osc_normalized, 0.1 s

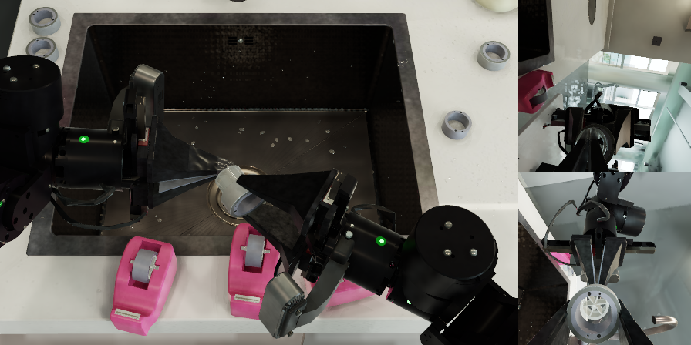R 257 -8 175, 49 87 5, 9 -10 99, 41. L 289 26 175, -3 -99 -12, 11 -12 99, 3. Camera -22 -2 686, 51 -2 -86, -3 -100 1

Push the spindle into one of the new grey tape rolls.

[0.000, 0.000, 0.000, 0.000, 0.000, 0.000, 0.31, -0.010, -0.006, 0.001, 0.000, 0.000, 0.000, 1.00]
